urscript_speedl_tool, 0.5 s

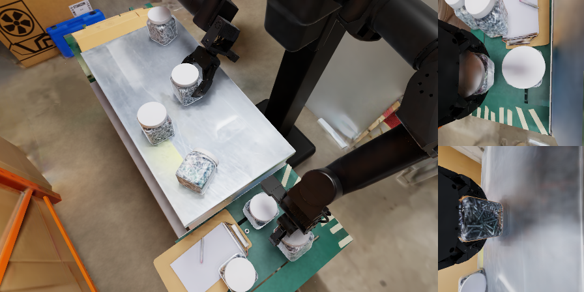R -110 715 582, -58 72 -38, 56 2 -83, 92. L 236 846 102, 10 99 -13, 83 -1 56, 92. Camera 929, 1 90 44, 100 -2 0

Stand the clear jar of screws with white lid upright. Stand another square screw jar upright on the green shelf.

speedl(in_tool([0.000, 0.001, 0.000, 0.00, 0.00, 0.00]), a=5) # right
rq_move(85) # right
speedl(in_tool([0.000, 0.000, -0.001, 0.00, 0.00, 0.00]), a=5) # left
rq_move(85) # left
